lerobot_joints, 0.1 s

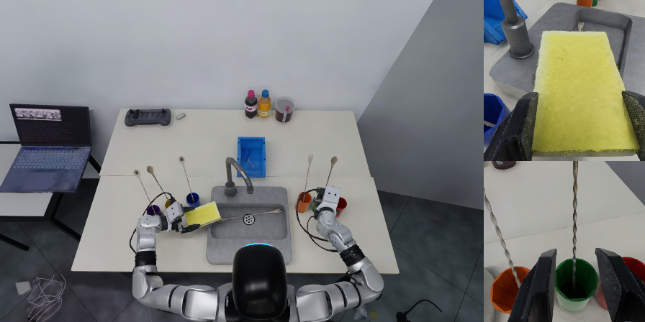R joints -28 -70 17 -15 90 25 -48, 377 -266 150, 87 -22 -45, -24 -97 0, 32. L joints -22 62 -1 15 -38 9 -79, 291 199 135, 33 -86 -39, -93 -37 2, 58. Camera -86 32 1086, 54 1 -84, 0 -100 -1
{"right_j1.pos": -28.1, "right_j2.pos": -69.6, "right_j3.pos": 17.2, "right_j4.pos": -15.3, "right_j5.pos": 90.4, "right_j6.pos": 25.1, "right_j7.pos": -47.9, "right_grip.pos": 38, "left_j1.pos": -22.2, "left_j2.pos": 62.1, "left_j3.pos": -0.7, "left_j4.pos": 15.3, "left_j5.pos": -37.7, "left_j6.pos": 8.8, "left_j7.pos": -78.5, "left_grip.pos": 70}

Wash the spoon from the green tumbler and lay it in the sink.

{"right_j1.pos": -33.0, "right_j2.pos": -65.3, "right_j3.pos": 20.1, "right_j4.pos": -9.8, "right_j5.pos": 88.4, "right_j6.pos": 25.5, "right_j7.pos": -49.3, "right_grip.pos": 39, "left_j1.pos": -22.2, "left_j2.pos": 62.1, "left_j3.pos": -0.7, "left_j4.pos": 15.3, "left_j5.pos": -37.7, "left_j6.pos": 8.8, "left_j7.pos": -78.5, "left_grip.pos": 42}
